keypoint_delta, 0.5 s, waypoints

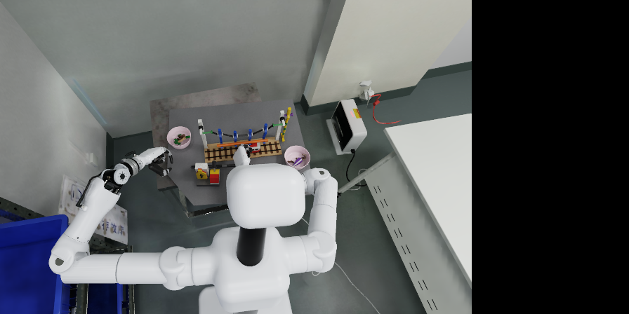R 29 1079 592, 26 85 45, -69 -17 71, 90, tips -40 97 193, -38 201 201, -50 121 152, -70 125 143, -91 131 136. L -281 921 472, 64 76 -3, 5 0 100, 19, tips 22 101 201, 22 157 213, 33 118 159, 55 122 155, 77 127 151. Camera 1124, -2 88 48, 100 2 0

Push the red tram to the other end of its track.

R596499524489509484481510489t500500500i500500500 L500500500500500506500500494t500501500i500499500
